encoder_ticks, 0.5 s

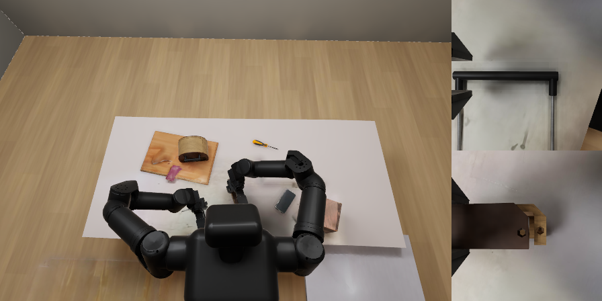R joints 104 -161 -65 -89 34 -25 56, 325 -23 106, -1 0 -100, -31 95 0, 48. L joints 115 127 59 -118 -42 11 -54, 227 169 59, 1 -4 -100, -30 95 -4, 34. Camera 6 3 1375, 40 2 -92, 1 -100 -2
3227,221,1305,1036,2436,1758,2686,48,3360,3488,2721,709,1575,2168,1432,34

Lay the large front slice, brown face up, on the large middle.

3239,243,1313,993,2450,1788,2695,34,3360,3488,2721,709,1575,2169,1432,33
